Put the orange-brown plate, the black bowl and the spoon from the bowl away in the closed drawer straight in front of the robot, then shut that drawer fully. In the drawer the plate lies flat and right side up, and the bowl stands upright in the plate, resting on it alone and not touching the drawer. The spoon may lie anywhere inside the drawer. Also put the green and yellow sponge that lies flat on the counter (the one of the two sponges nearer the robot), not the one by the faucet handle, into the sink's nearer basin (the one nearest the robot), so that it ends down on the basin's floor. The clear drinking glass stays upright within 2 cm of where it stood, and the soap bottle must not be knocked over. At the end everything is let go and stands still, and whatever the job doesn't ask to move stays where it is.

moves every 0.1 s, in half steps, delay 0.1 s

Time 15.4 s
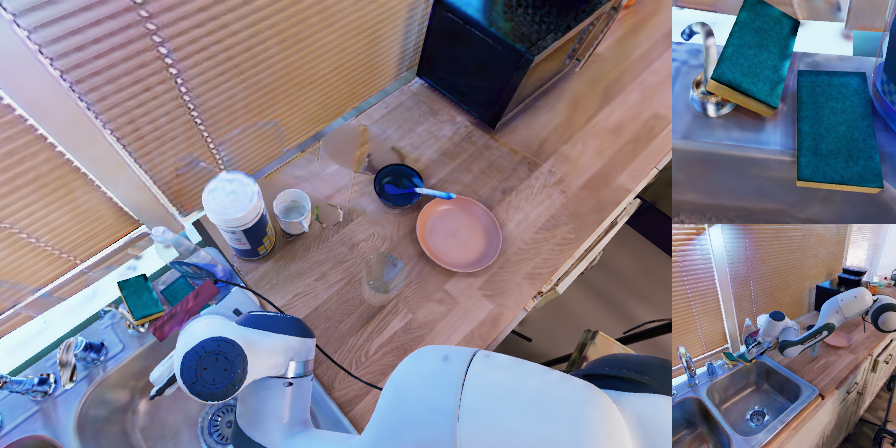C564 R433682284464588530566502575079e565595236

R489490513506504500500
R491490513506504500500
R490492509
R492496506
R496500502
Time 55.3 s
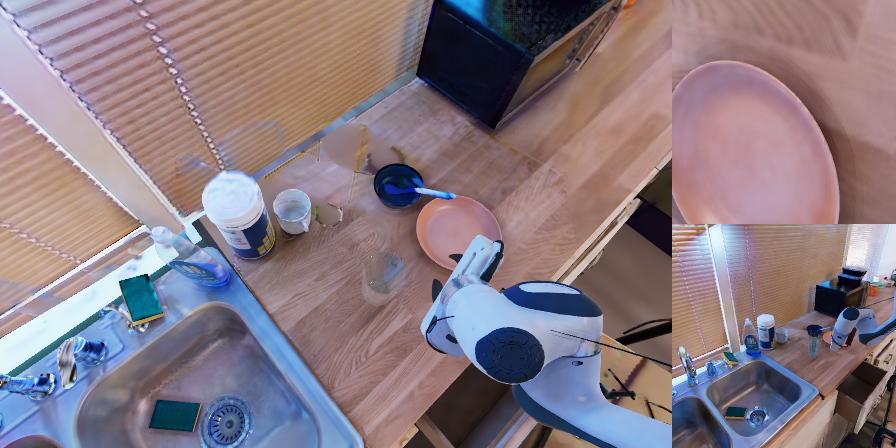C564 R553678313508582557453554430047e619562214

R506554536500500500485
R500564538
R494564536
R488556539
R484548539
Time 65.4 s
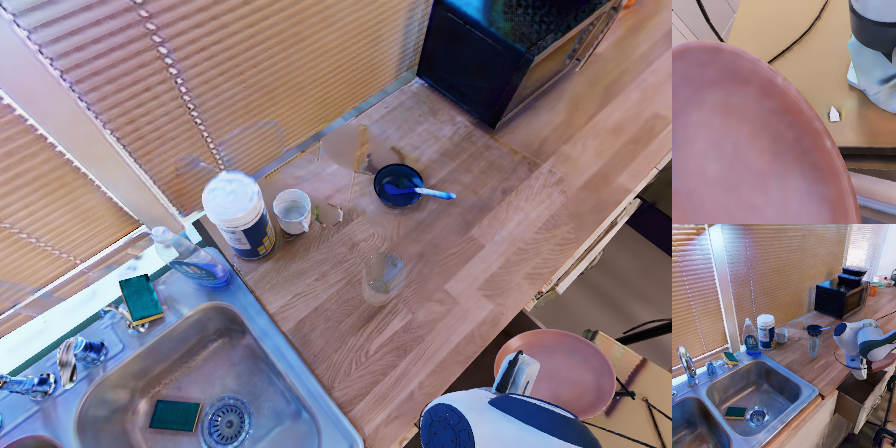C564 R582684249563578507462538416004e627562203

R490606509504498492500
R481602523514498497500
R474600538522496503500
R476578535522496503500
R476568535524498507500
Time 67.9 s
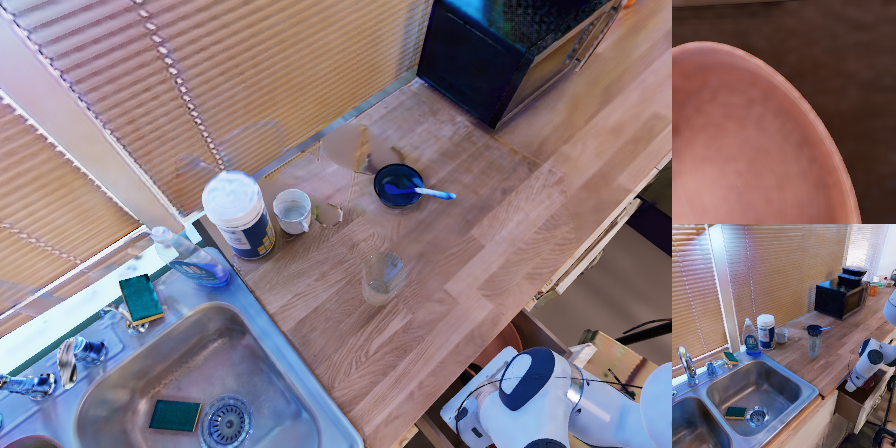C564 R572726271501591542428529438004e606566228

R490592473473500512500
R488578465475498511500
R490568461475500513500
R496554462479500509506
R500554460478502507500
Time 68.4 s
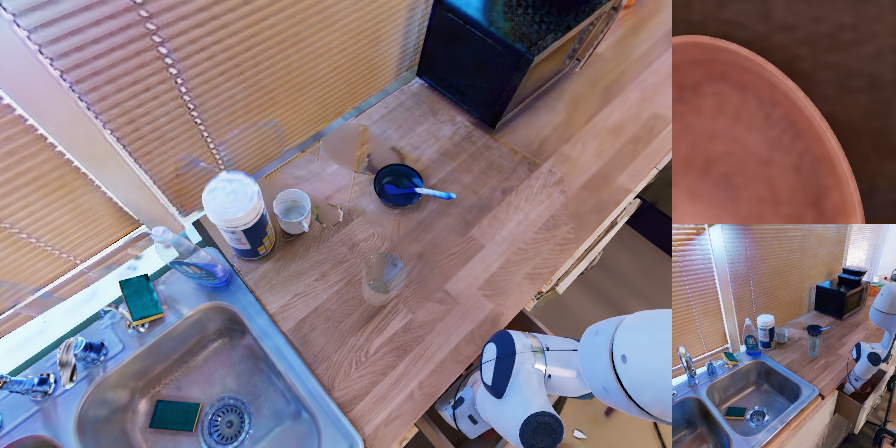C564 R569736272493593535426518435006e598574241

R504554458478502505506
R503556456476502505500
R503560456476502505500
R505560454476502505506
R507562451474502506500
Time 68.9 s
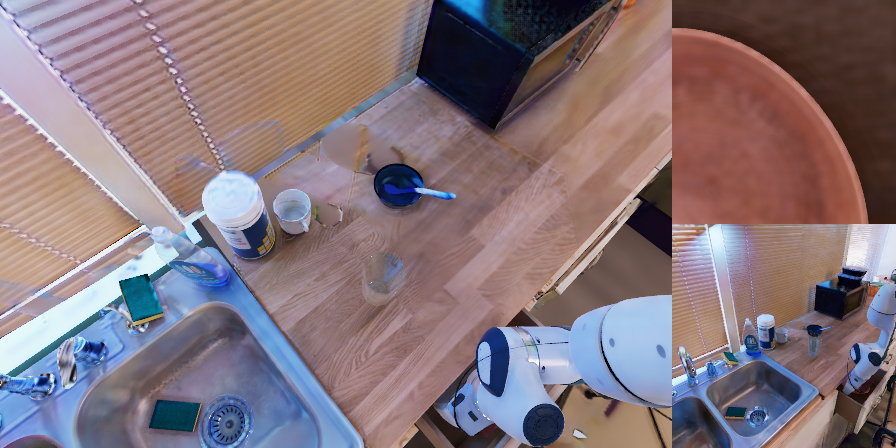C564 R568739272488594532426513434008e599576246

R509558451476502503506e504546568
R509552453478502501500e503540560
R511546453480502501506
R513542453482500499500
R513540453484500499500
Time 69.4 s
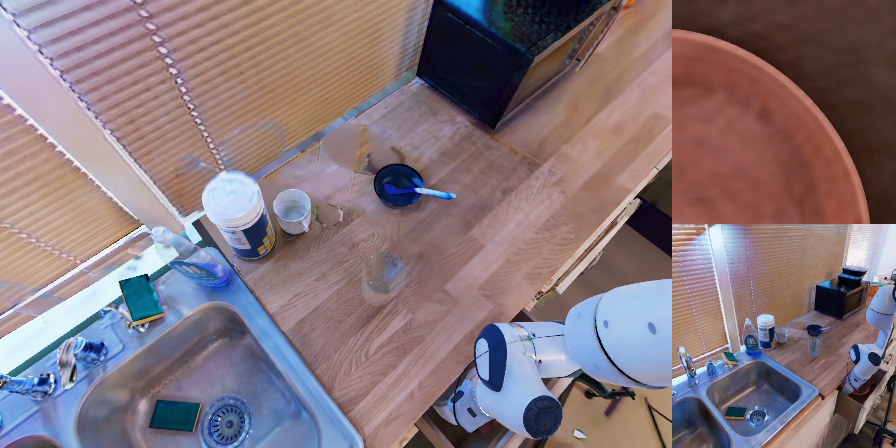C564 R567741272486595529425509435010e600579251

R513540453484498499500
R514536457484500499500
R510530463486502499506
R506522474490504499500
R501512482494504500506
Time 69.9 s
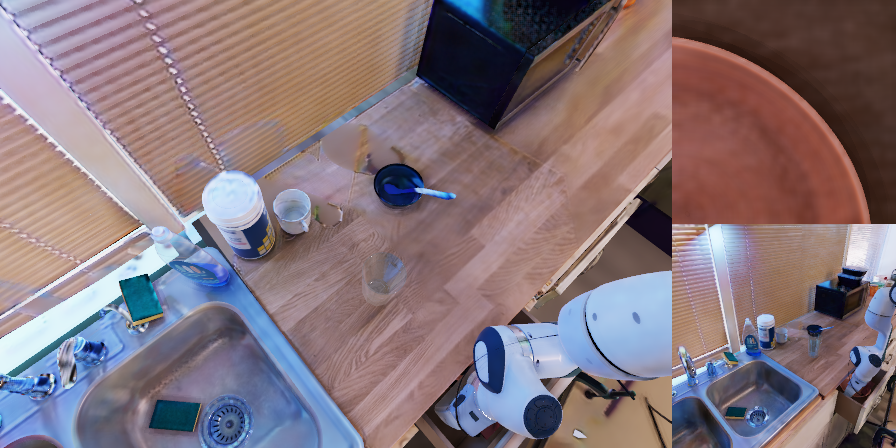C564 R569746268486596524426506433012e600581254

R500502492
R499502490
R499502490
R499502490
R499502490
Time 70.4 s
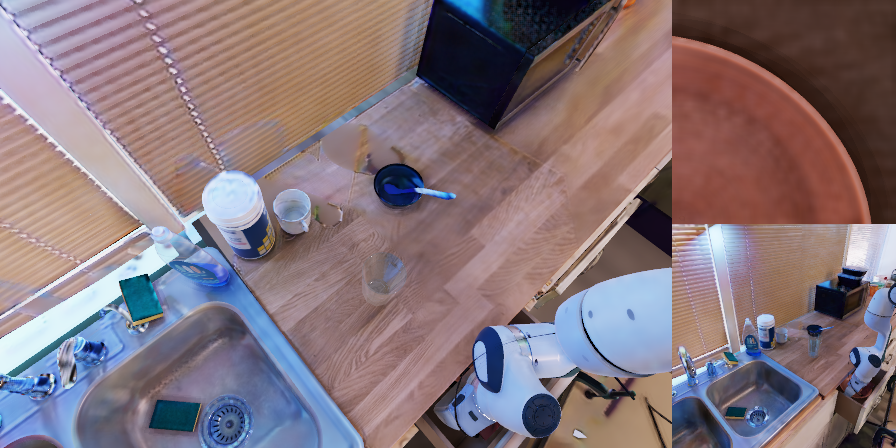C564 R569746267486596523424505435013e600582255

R499502490
R499502490
R499502490
R499502490
R499502490
R499502490498498500516
R499502490498498500516
R498500496500498500509
R496492506
R495488512
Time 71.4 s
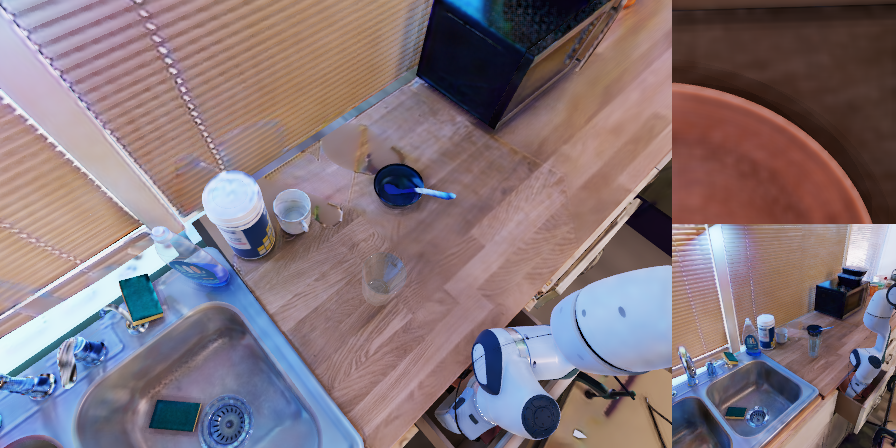C564 R569748265487597520424503435028e599583257

R495486512
R495462510
R494438506
R500416506506498496500
R508400508510500491500
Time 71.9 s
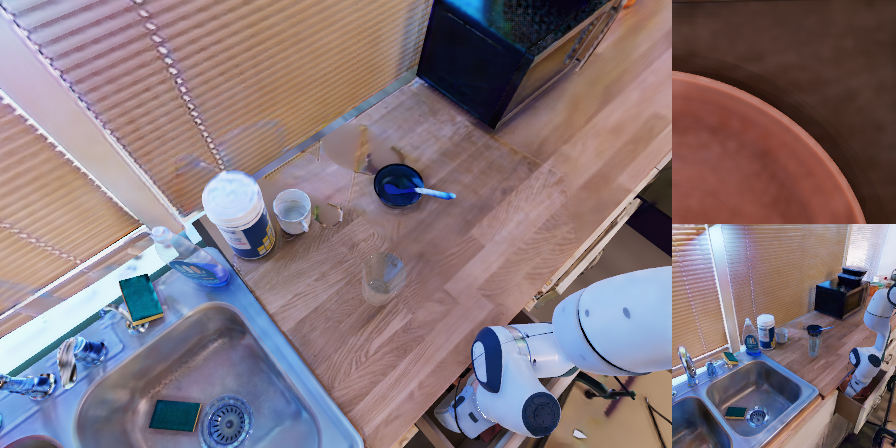C564 R568746265486597520425502434028e599582255

R529406510517500479500
R543416510522502469500
R552428505524502465500
R558436503526502460500
R566440502524502461500
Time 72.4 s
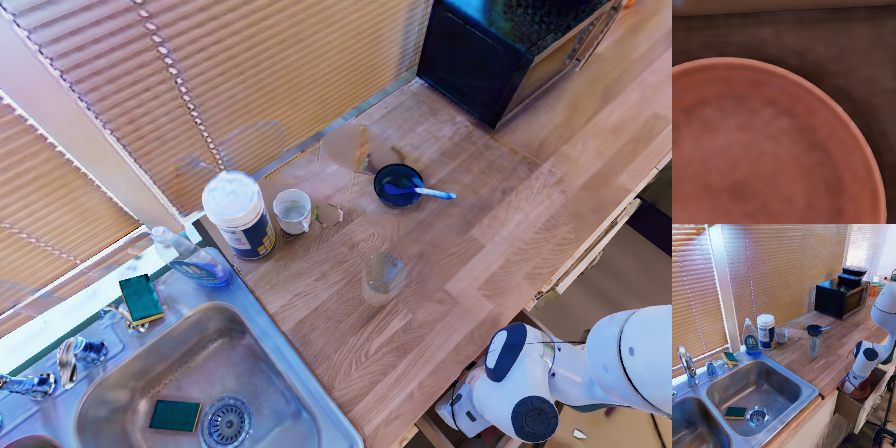C564 R571735269501596528425519436028e600573240

R570442502524504459500
R572438504522504459500
R570434506520504457500
R566416504516506457500
R566398504511508455500
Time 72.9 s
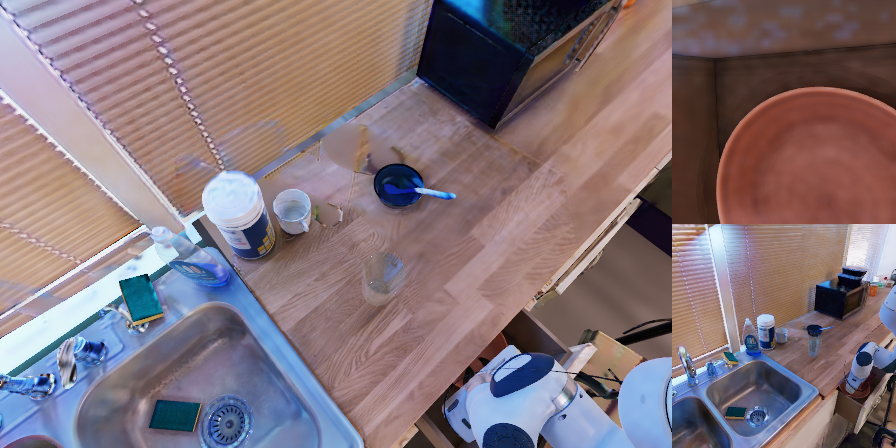C564 R581727272526588540432546443028e605567228

R554370503500510466500
R544348497491512475500
R534334494483512485500
R527328490478512493500
R514334499478516503500
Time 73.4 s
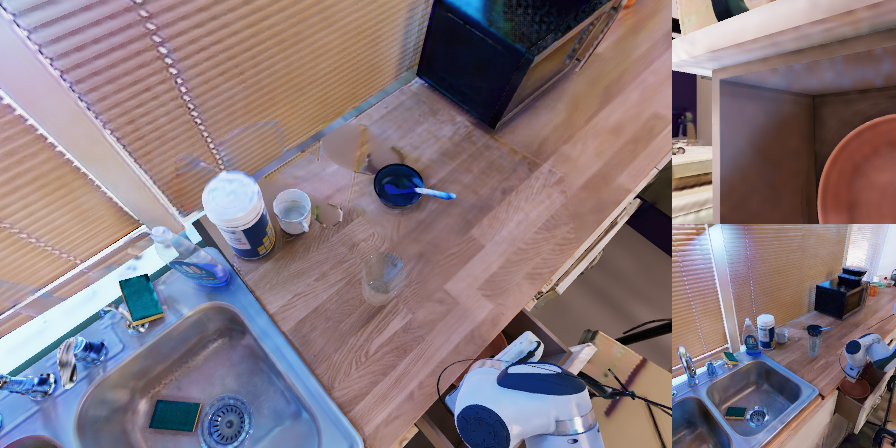C564 R588705276548580537439560448028e618562212

R501342512479520511500
R482364533485526523500
R467384548492530533500
R459416554494530532500
R457436555494526530500
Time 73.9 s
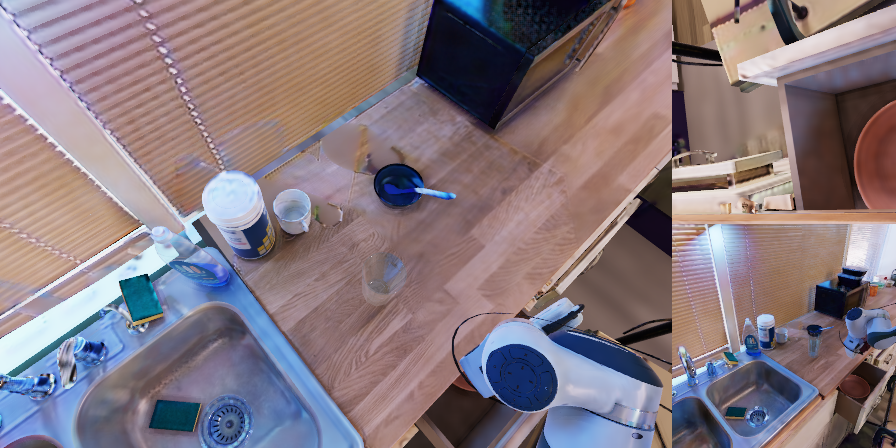C564 R586677284544585528426552457028e636563199

R459452552494524528500
R451468557493520524500
R444480563493518520500
R436490568493516518500
R447500553493514512500
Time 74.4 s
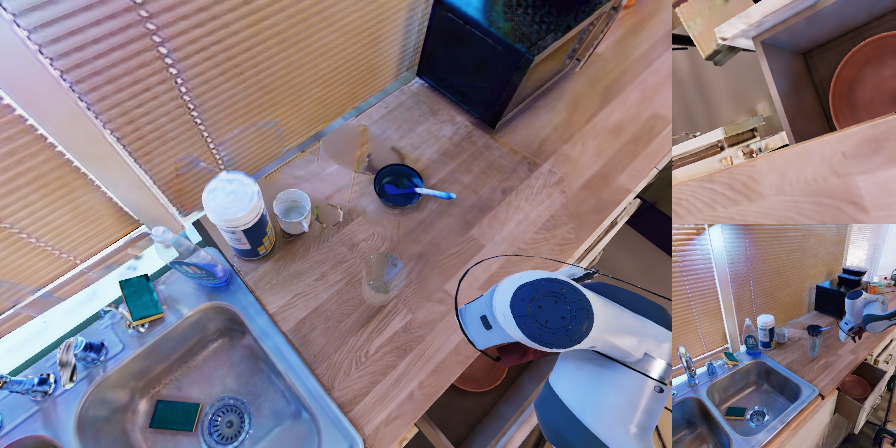C564 R578666297533590527414541469028e635563201

R443510555493512510500
R439514560492510508500
R432514566491510511500
R443514553490508509500
R441516558490508507500
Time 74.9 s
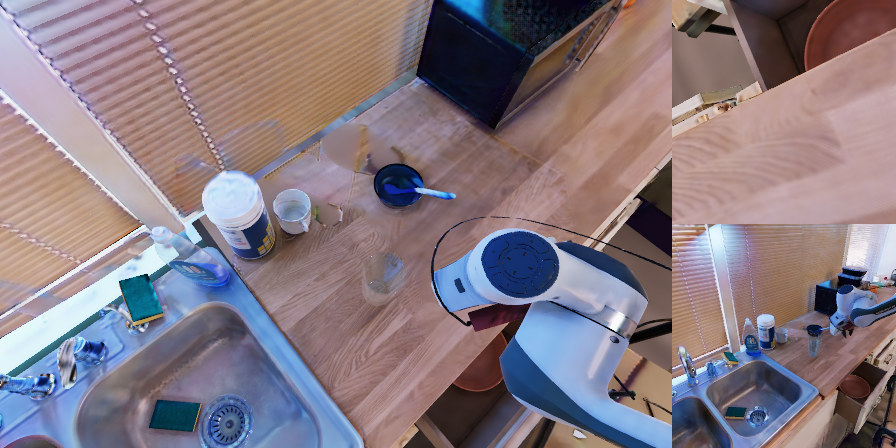C564 R569666308530592527411537473028e625562210

R437518562492506506500
R432516568492506506500
R443516555492506506500
R441516558490506505500
R437518562490504505500
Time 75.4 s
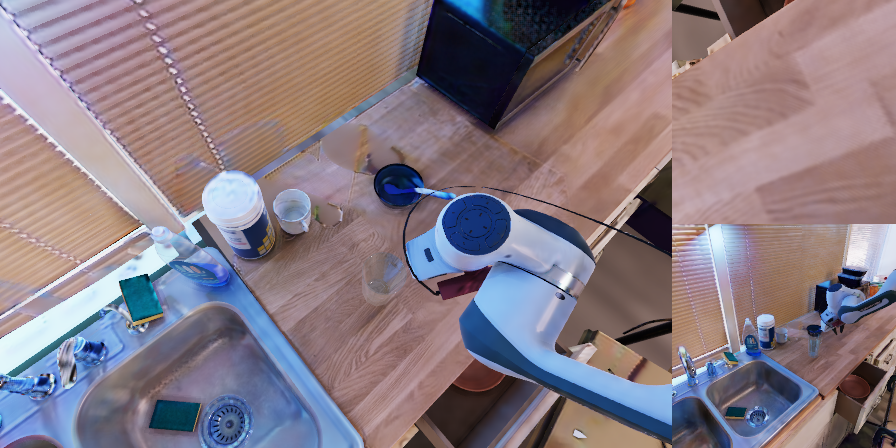C564 R559668319529592526410535475028e614563220

R432516570492504506500
R443514557492502504500
R441516560490502505500
R437516562490502505500
R432514570490502505500
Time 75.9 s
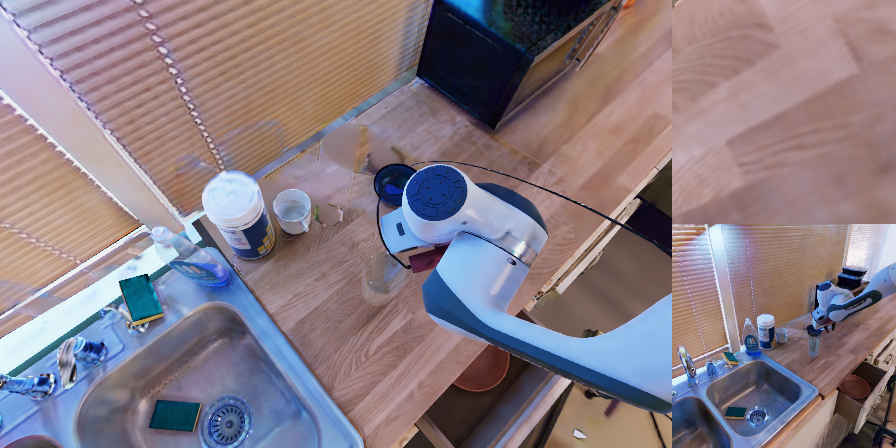C564 R549670330528592527409534478028e604567229

R445512555490500505500
R443514557490500503500
R439514558488500503500
R432512564488500505500
R441510552488498505500
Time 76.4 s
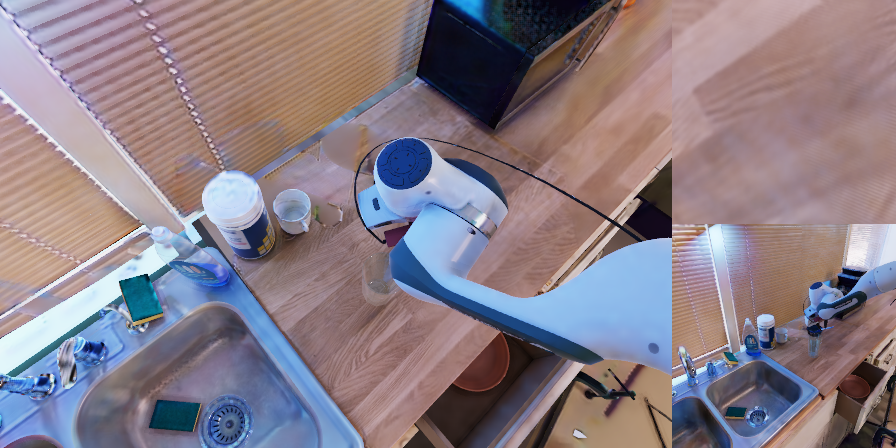C564 R540671342527592527408533480028e595573238

R439512556488498503500
R435514558488498503500
R429514562490498505500
R437512552490498505500
R443514547490498505500
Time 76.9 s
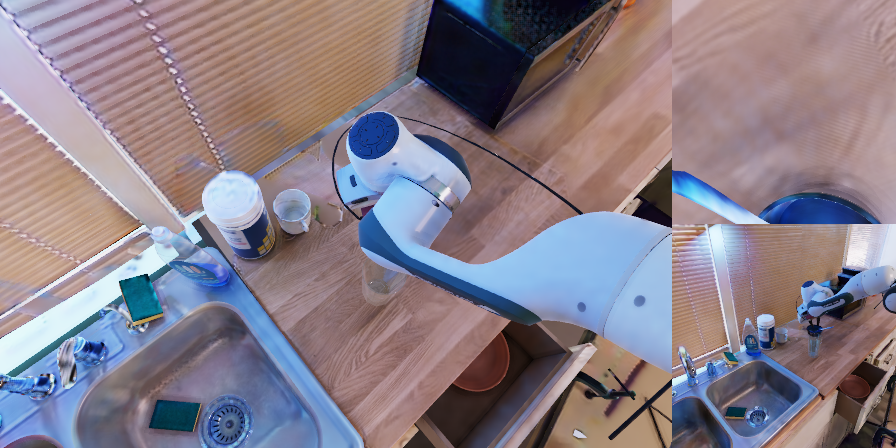C564 R531673353526593527407532481028e588582247

R448512539488498505500
R452508535488498505500
R456506529488496505500
R461506522488496503500
R465506516488496503500
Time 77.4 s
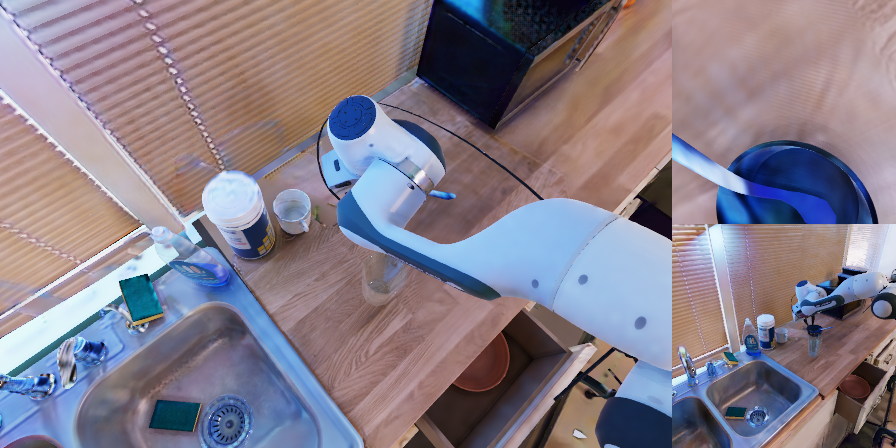C564 R524674362526593527407531483028e582591253

R467506512488496505500
R469504510490496505500
R470504508490496505500
R470504506488494505500
R474504502488494505500
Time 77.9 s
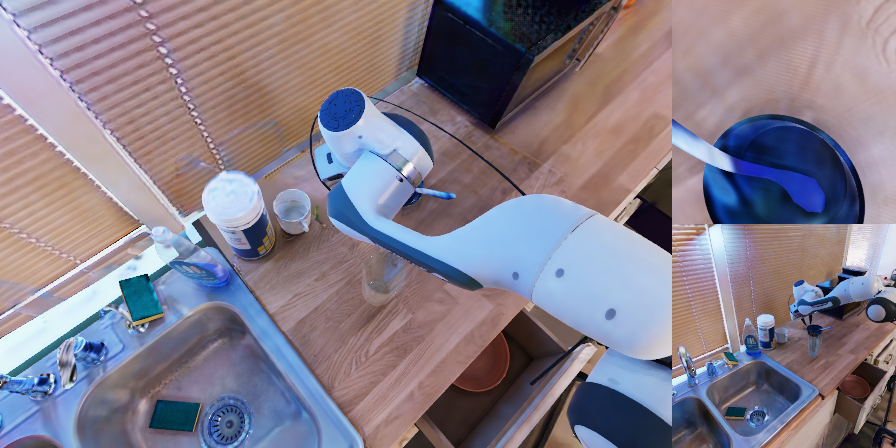C564 R521675365526593527406531484028e580596257

R478504499488494505500
R482504495488494505500
R483504491488494505500
R483502489488494505500
R483502487488494505500
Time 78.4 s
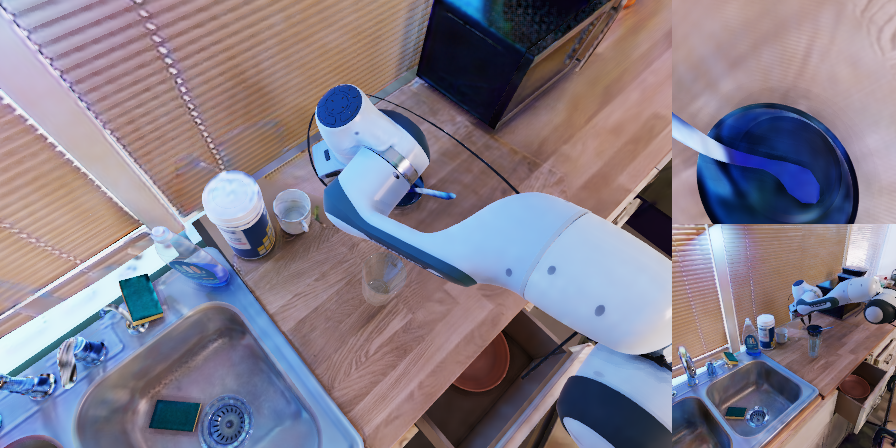C564 R520675367526593526406531483028e579598258

R485500491492496502500
R492502496
R494502498
hold
hold
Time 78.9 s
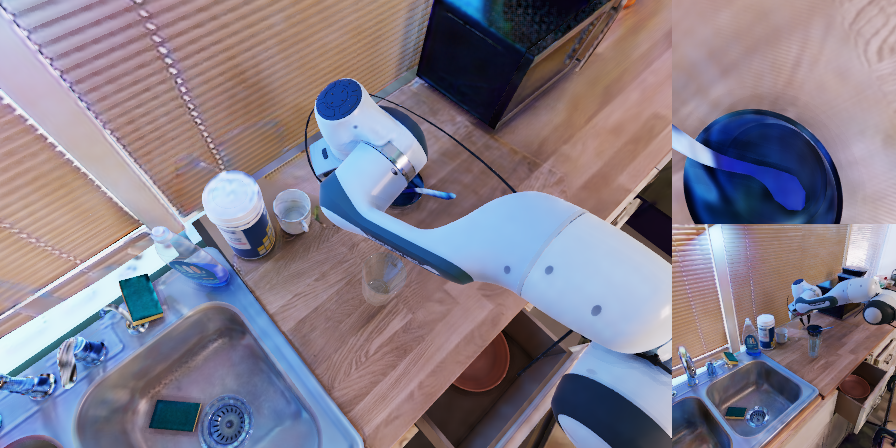C564 R518675366524594523406528480028e578599259

hold
hold
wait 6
R512524497500498500506
R520544497500494500506
R524558497500494500500
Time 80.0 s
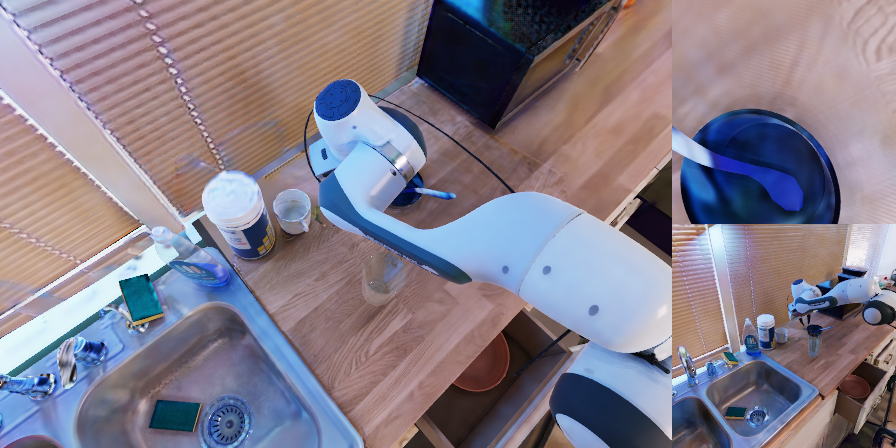C564 R518676365524594523406528480032e578600259

R526562502500494500500
R524552505
R521542509
R517534509
R513528509
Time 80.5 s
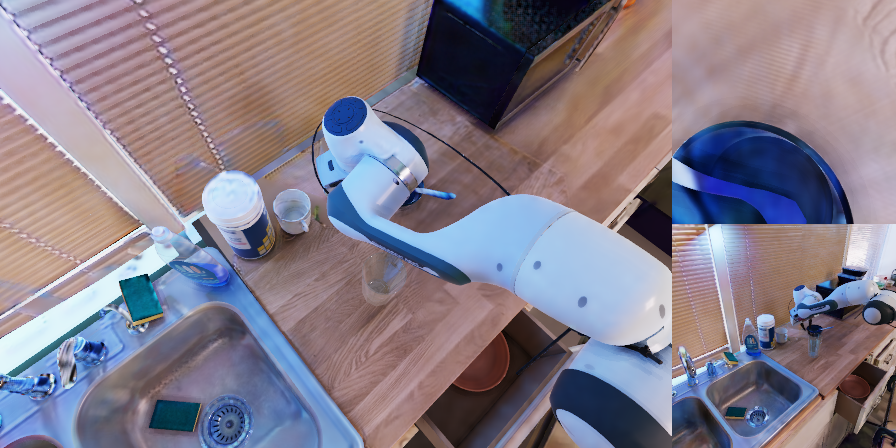C564 R521685365524595522407528478034e579600260

R511526509
R511524509
R511526509
R511528509
R510524507
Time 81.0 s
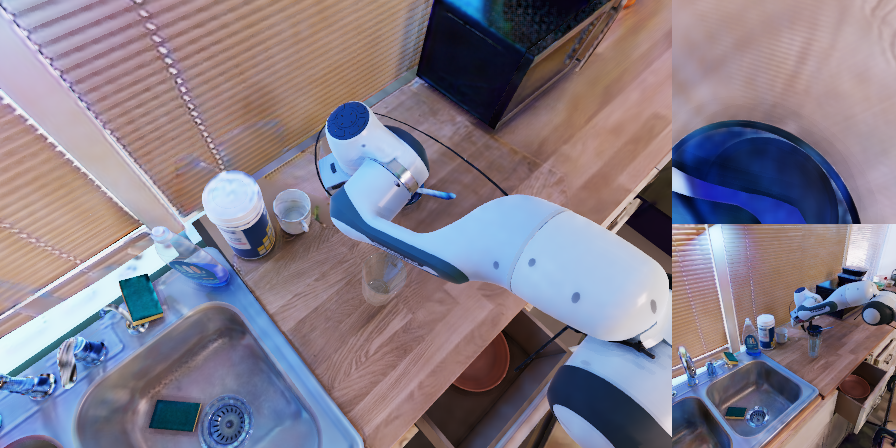C564 R522689366524595521407528478034e579601260

R508520508
R506514506504496500500
R506510506504496500500
R506508506
R506508504
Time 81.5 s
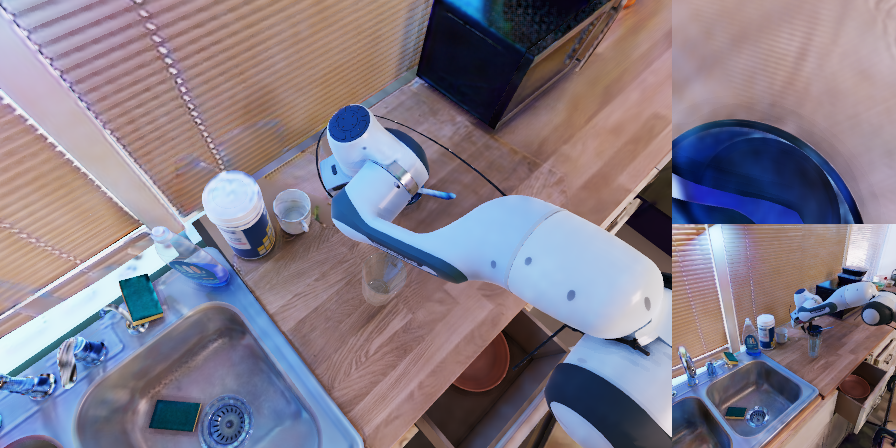C564 R522691367523595521406528478034e579602261

R508506504
R508502502
R506498498
R504494498
R502492496
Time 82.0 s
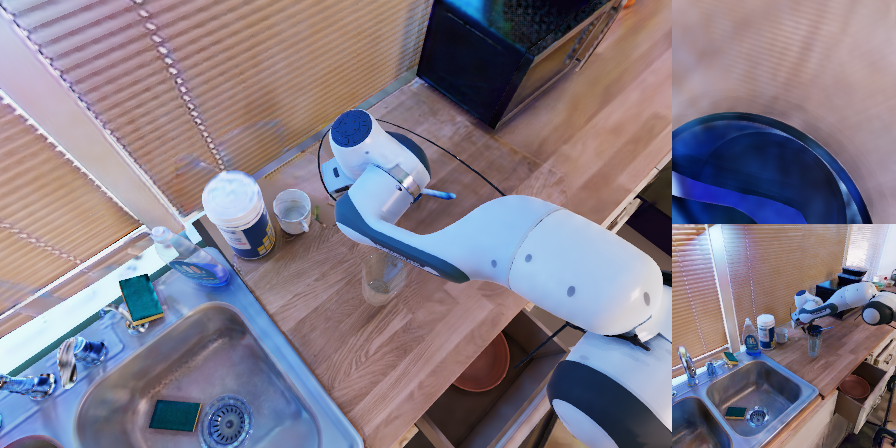C564 R523693368523594523407529477034e579601261

R502492496
R502494496
R502498496
hold
hold
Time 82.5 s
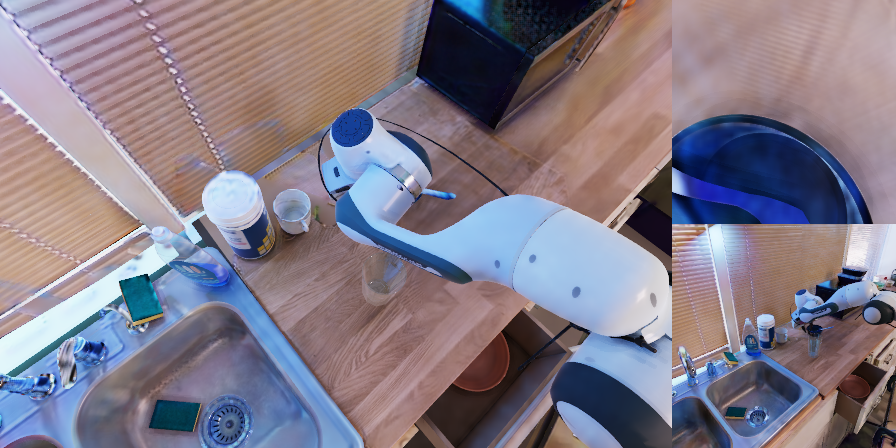C564 R523691367523594523407528476034e580601261

hold
hold
hold
hold
R498500502500500500495
R498500502500500500495
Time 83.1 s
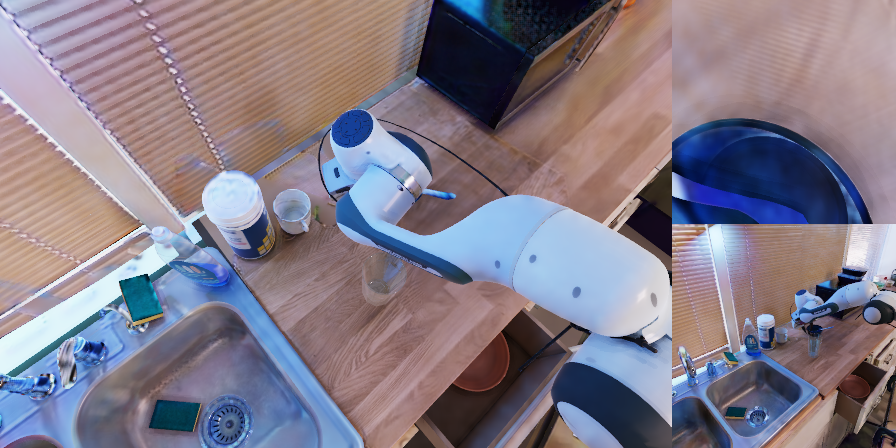C564 R523692367523594523407528477033e580600261

R500500502500500500493
R500500502500500500493
R500500502500500500493
R500500502500500500493
R500500502500500500493
